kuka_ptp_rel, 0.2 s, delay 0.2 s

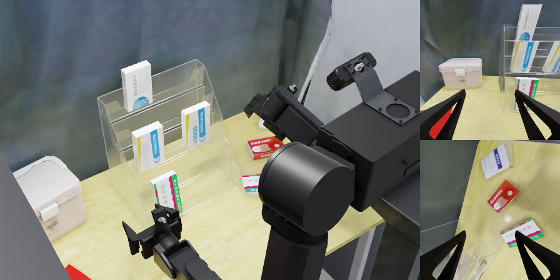R joints -25 -4 9 -85 -28 -81 51, 498 -196 161, 47 -12 -88, -86 -30 -42, 90. L joints -10 -18 -6 92 18 3 10, 420 274 177, 100 -4 0, -4 -100 2, 89. Camera -417 740 1270, 58 -47 -67, -63 -78 0

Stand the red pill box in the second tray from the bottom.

R: PTP_REL {A1 -3.75, A2 0.78, A3 -9.38, A4 6.68, A5 -3.90, A6 -0.54, A7 -0.59}
R: GRIP(90.1)
L: GRIP(90.7)
